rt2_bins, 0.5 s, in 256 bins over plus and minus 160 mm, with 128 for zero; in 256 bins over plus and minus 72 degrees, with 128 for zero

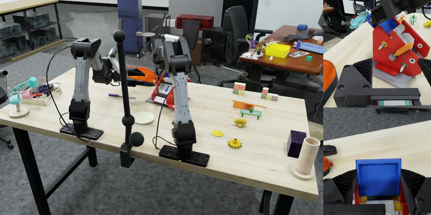R 509 -36 158, 82 -17 -55, -20 -98 0, 83. L 418 126 129, 38 -92 -5, -93 -38 -1, 93. Camera -879 -484 740, 81 31 -49, 36 -93 0

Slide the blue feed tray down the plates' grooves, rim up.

0 140 123 136 128 125 126 0 121 143 126 124 153 138 127
